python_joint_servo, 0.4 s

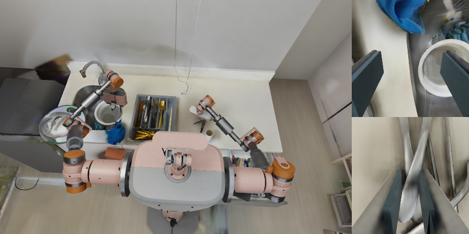R joints 145 -88 -141 -70 21 98 68, 540 -155 22, 35 -15 -92, -41 -91 -1, 14. L joints -134 -64 136 -90 -52 114 144, 496 405 130, -17 6 -98, 14 99 4, 51. Camera -189 10 1293, 49 1 -87, 5 -100 2
right.servo_j([2.529, -1.534, -2.462, -1.225, 0.369, 1.705, 1.184])
right.gripper.move(0.014)
left.servo_j([-2.339, -1.120, 2.377, -1.564, -0.911, 1.992, 2.520])
left.gripper.move(0.051)

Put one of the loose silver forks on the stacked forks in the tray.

right.servo_j([2.541, -1.532, -2.454, -1.247, 0.379, 1.743, 1.180])
right.gripper.move(0.000)
left.gripper.move(0.050)
